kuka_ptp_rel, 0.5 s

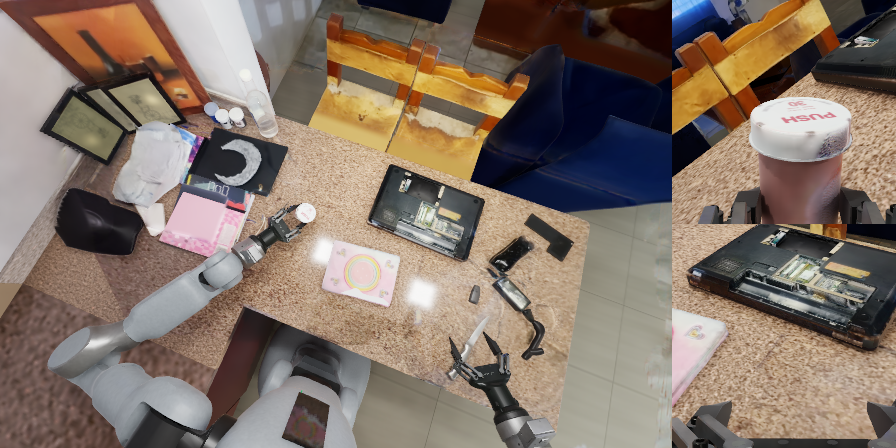R joints -149 35 108 135 69 -33 -26, 345 -317 151, 69 42 -59, 50 -87 -4, 89. L joints 88 -28 -28 -123 -29 18 1, 516 222 76, 86 -39 -33, -51 -75 -43, 48. Camera 322 36 916, 22 9 -97, 37 -93 0

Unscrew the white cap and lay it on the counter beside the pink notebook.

R: PTP_REL {A1 -0.94, A2 -23.39, A3 -2.92, A4 3.03, A5 14.63, A6 1.47, A7 22.83}
R: GRIP(88.3)
L: PTP_REL {A1 -17.92, A2 3.91, A3 17.65, A4 1.95, A5 22.14, A6 3.40, A7 8.50}
L: GRIP(4.8)
